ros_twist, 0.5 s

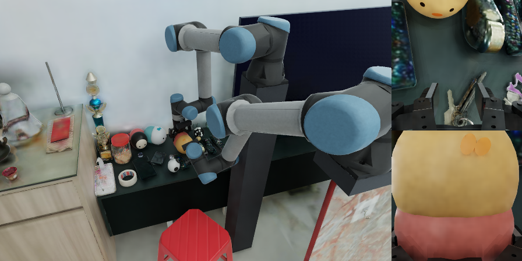R 273 -650 199, -4 5 -100, 97 23 -3, 85. L 234 -424 208, -24 -58 -78, -95 -2 31, 38. Camera 562 623 1212, -24 -77 -59, -96 29 0

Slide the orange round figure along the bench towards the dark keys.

right_twist: {linear: {x: -0.009, y: 0.049, z: -0.001}, angular: {x: 0.15, y: 0.06, z: 0.04}}
right_gripper: {position: 0.085}
left_twist: {linear: {x: 0.000, y: 0.000, z: 0.000}, angular: {x: 0.00, y: 0.00, z: 0.00}}
left_gripper: {position: 0.038}
